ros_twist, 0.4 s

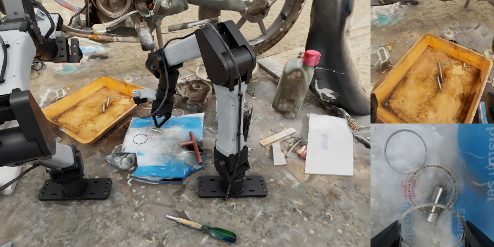R 242 -4 74, -5 26 -96, 100 -1 -5, 55. L 278 272 304, 82 -2 -57, -1 -100 1, 98. Camera -448 -93 636, 76 0 -65, -1 -100 -1

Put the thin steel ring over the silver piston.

right_twist: {linear: {x: 0.022, y: -0.041, z: 0.025}, angular: {x: -0.10, y: 0.00, z: -0.01}}
right_gripper: {position: 0.050}
left_twist: {linear: {x: 0.000, y: 0.000, z: 0.000}, angular: {x: 0.00, y: 0.00, z: 0.00}}
left_gripper: {position: 0.098}
